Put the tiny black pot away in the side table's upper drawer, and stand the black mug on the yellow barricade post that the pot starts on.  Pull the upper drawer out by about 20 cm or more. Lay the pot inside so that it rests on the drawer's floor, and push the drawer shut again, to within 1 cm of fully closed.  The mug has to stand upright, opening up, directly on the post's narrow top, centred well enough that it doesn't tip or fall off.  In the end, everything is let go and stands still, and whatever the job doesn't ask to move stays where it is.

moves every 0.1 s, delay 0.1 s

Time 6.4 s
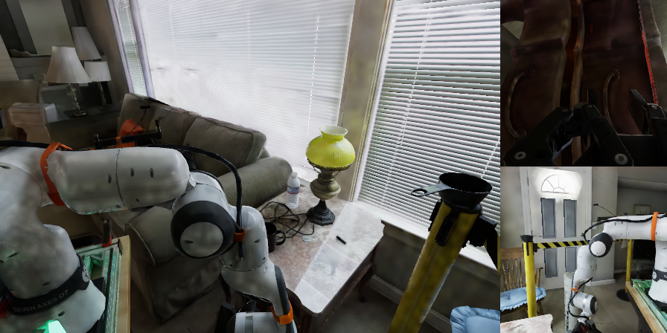C527 R500709403502524597525406523034e477576346

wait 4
R504504509
R509508519
R512510527
R514513531
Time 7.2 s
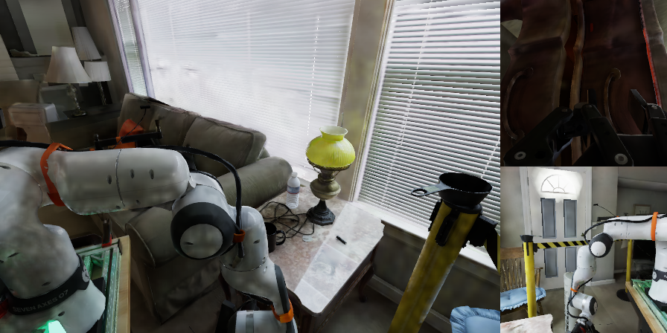C527 R502710407502524597526406523034e476577347

R511512526
R508511519
R505509511
R504507505
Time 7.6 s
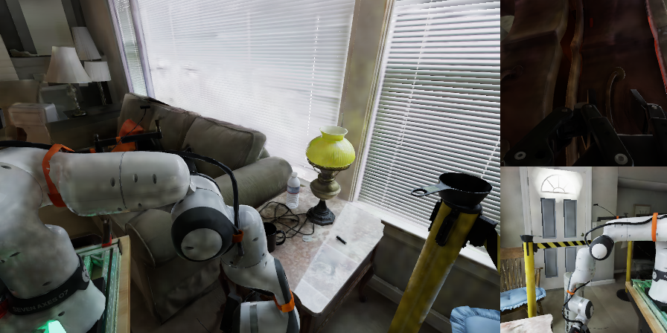C527 R504712413500524597525406523034e475580349

R503505502499502500466
R504504502499502500466
R503503502499502500469
R502502502499501500478
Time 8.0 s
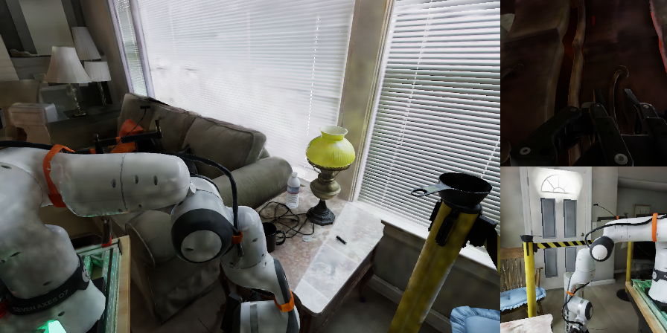C527 R505713413501524597525406523017e475581349

R500502501499500500487
R499502501499500499493
R499502501499500499493
R499502501499500499493
R499502501
R499502501
R499502501
R499502501
R491502493
R483502485
R471502475500498500493
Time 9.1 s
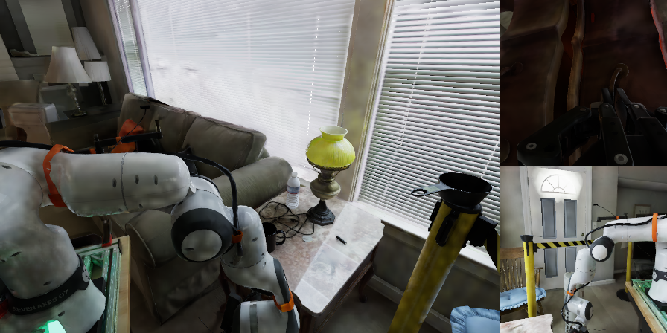C527 R505713414502524597526406523007e475581349

R460502465500495500493e505495484
R456502461500494500493e505495481
R451501456500492500493
R448501453500490500493
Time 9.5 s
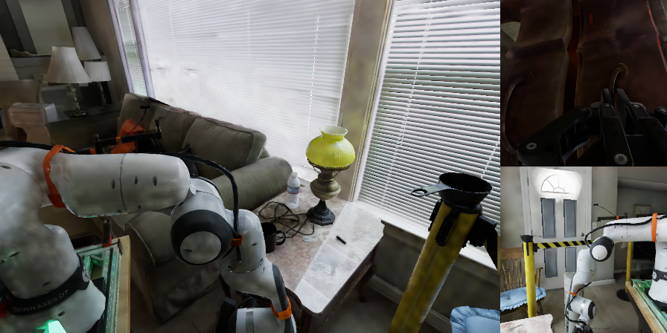C527 R500713409500522597527406521006e475581347

R448501454500490500493
R448501454500490501493
R448501454501490501493
R449501456501490501493e502501475
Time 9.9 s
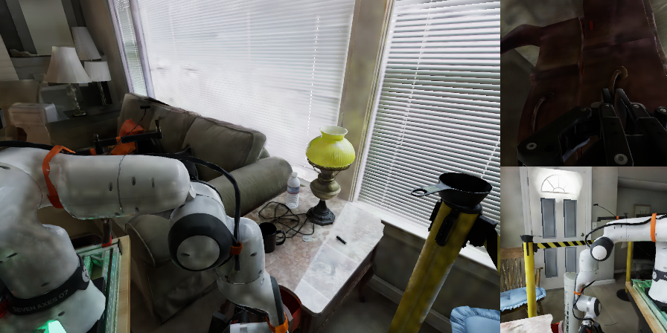C527 R490713399493521597526406522006e476581343

R449501455501491501493e502503473
R449501456502491501493
R451501458502492500493
R460501466502493500493
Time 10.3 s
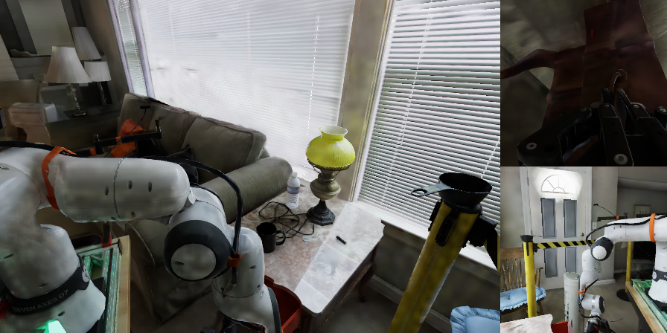C527 R479713389485520597526406523006e476581338

R465501470501494500493
R468501474501494500493e499503480
R470501475501494501493e499503478
R471501476501495501493
